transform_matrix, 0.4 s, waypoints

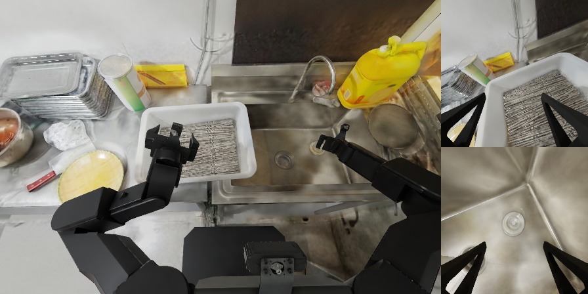R 540 -459 -95, 49 -20 -85, -38 -92 0, 99. L 422 225 237, 94 0 -35, -12 -94 -32, 99. Camera 128 90 750, 43 -1 -90, -1 -100 1
right matrix: 0.783 -0.385 0.489 0.540 -0.328 -0.923 -0.201 -0.459 0.529 -0.003 -0.849 -0.095; gripper: 0.099
left matrix: 0.330 -0.122 0.936 0.422 -0.345 -0.939 0.000 0.225 0.878 -0.323 -0.352 0.237; gripper: 0.099

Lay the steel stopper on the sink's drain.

right matrix: 0.787 -0.372 0.493 0.557 -0.318 -0.928 -0.193 -0.470 0.529 -0.005 -0.849 -0.131; gripper: 0.043
left matrix: 0.331 -0.122 0.936 0.422 -0.345 -0.939 0.000 0.224 0.878 -0.323 -0.353 0.235
